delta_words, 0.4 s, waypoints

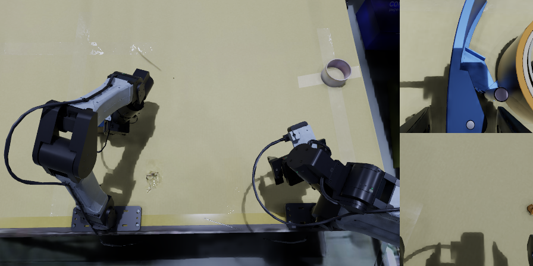R 214 729 197, -23 79 57, 93 0 37, 97. L -299 852 323, -60 80 -5, -7 1 100, 50. Camera 892, -1 94 33, 100 2 0

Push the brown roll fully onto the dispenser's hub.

R tipaway 0 open 1 L right 10 up 37 away 4 tipaway 0 open 1
